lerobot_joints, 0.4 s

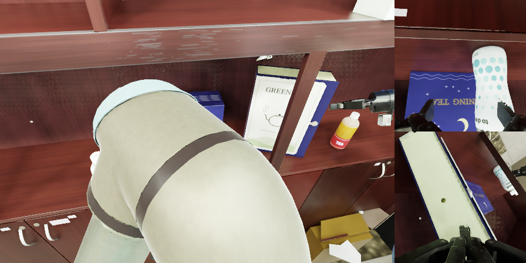R joints 51 -78 107 -89 -22 -94, 599 -398 261, 43 84 -33, -72 54 44, 0. L joints 23 -58 142 -213 -29 -45, 507 156 111, 93 7 -37, -7 100 2, 88. Camera 49 247 688, 75 -15 -64, -19 -98 1
{"right_j1.pos": 50.7, "right_j2.pos": -78.5, "right_j3.pos": 107.3, "right_j4.pos": -88.9, "right_j5.pos": -22.5, "right_j6.pos": -94.0, "right_grip.pos": 0, "left_j1.pos": 23.3, "left_j2.pos": -58.5, "left_j3.pos": 141.7, "left_j4.pos": -213.3, "left_j5.pos": -28.7, "left_j6.pos": -44.9, "left_grip.pos": 100}

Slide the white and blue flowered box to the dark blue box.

{"right_j1.pos": 50.7, "right_j2.pos": -78.5, "right_j3.pos": 107.3, "right_j4.pos": -88.9, "right_j5.pos": -22.5, "right_j6.pos": -94.0, "right_grip.pos": 0, "left_j1.pos": 35.1, "left_j2.pos": -63.3, "left_j3.pos": 129.6, "left_j4.pos": -216.5, "left_j5.pos": -58.6, "left_j6.pos": -10.2, "left_grip.pos": 46}
